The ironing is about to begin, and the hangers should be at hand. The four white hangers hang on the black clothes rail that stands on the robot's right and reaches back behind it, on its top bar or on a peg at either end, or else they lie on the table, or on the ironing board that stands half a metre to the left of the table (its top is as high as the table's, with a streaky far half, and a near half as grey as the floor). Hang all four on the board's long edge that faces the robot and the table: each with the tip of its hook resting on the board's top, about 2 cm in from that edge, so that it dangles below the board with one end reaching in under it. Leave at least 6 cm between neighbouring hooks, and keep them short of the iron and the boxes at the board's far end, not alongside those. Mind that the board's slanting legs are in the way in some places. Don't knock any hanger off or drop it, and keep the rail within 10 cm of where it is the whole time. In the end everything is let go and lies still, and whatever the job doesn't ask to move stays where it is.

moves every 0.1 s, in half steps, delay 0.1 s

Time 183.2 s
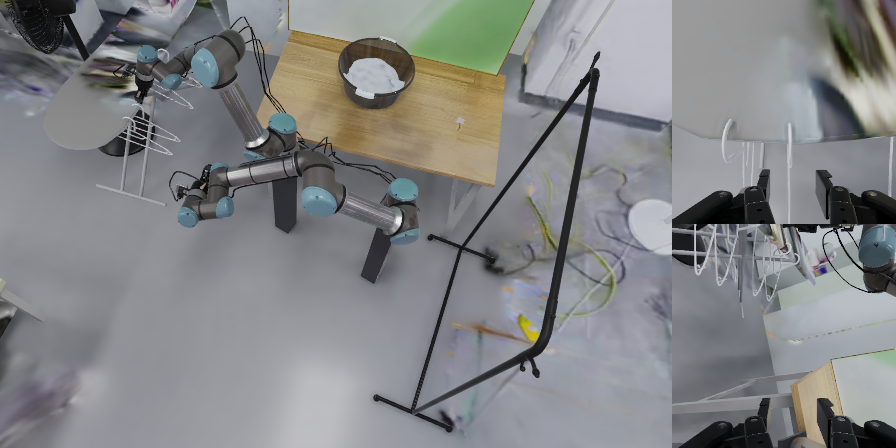C562 R404915531508539592527410535044 L311935636467594507524501597043

hold
hold
hold
hold
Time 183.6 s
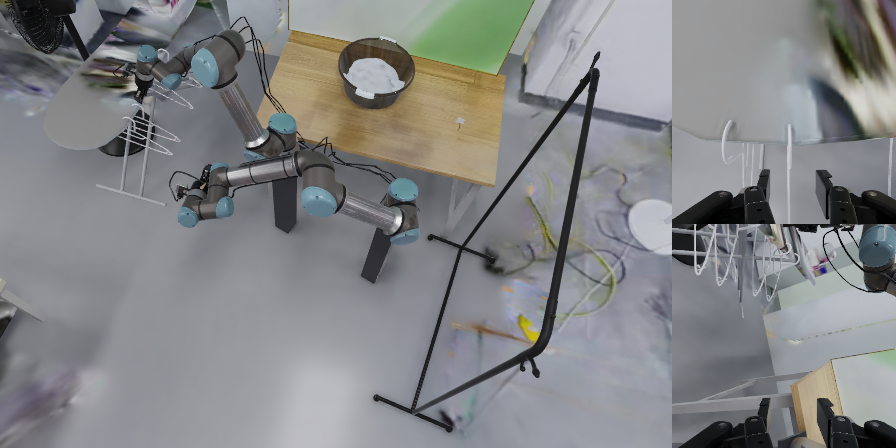C562 R404915531508539592527410535044 L311935636467594507524501597043

hold
hold
hold
hold
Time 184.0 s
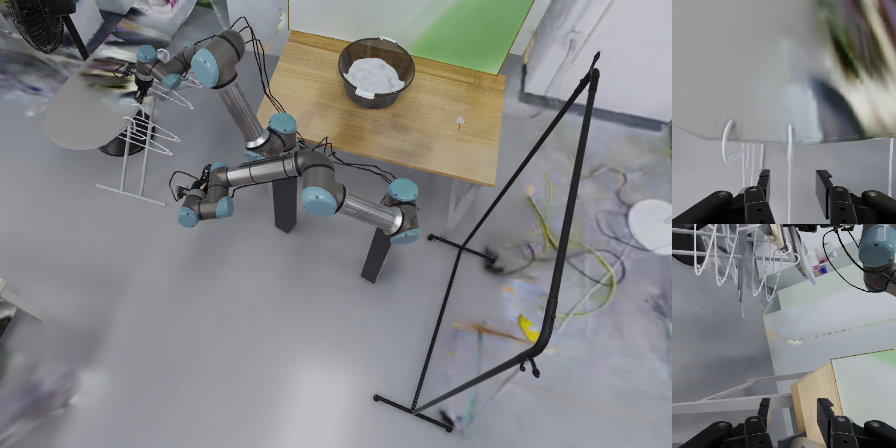C562 R404915531508539592527410535044 L311935636467594507524501597043

hold
